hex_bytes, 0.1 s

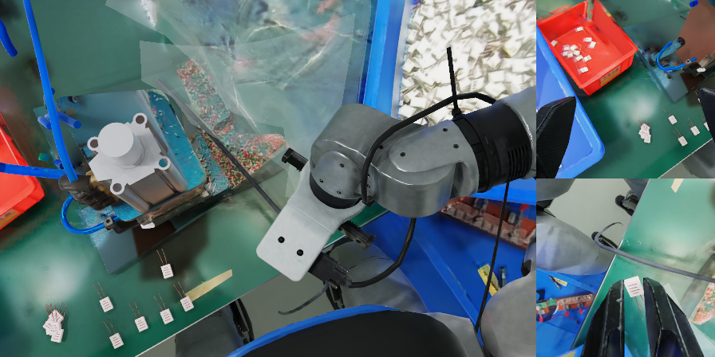R 45 655 69, -15 95 -26, -82 3 57, 11. L -276 543 -38, 3 59 81, 100 -4 -1, 82. Camera 747, 0 98 18, 100 0 0

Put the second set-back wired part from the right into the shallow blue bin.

76D7D77927D983087EFFF800800800800800800000
